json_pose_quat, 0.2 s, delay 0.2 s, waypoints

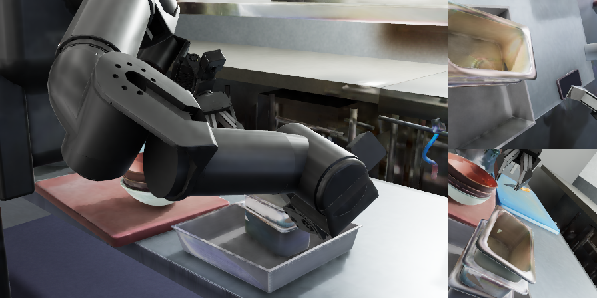R 223 -344 190, 54 79 -29, 37 -53 -76, 105. L 344 -96 202, -15 -77 -61, -96 27 -9, 39. Camera -495 -894 533, 69 67 -29, 70 -72 0
{"right": {"position": [0.223, -0.344, 0.190], "rotation": [0.482, -0.804, -0.022, -0.349], "gripper": 0.105}, "left": {"position": [0.344, -0.096, 0.202], "rotation": [0.323, 0.527, -0.727, 0.299], "gripper": 0.039}}

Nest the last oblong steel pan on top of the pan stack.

{"done": true}
